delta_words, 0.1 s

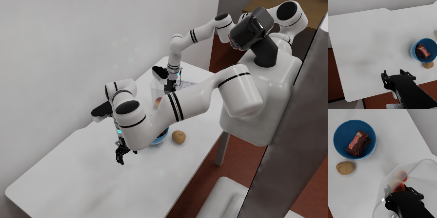R 33 940 1055, -7 100 2, -53 -5 84, 49. L -133 854 624, 0 100 -1, 68 0 73, 62. Camera 1006, 0 70 72, 100 0 0

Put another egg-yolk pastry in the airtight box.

R right 3 down 17 near 2 tipaway 0 close 7 L right 0 open 1
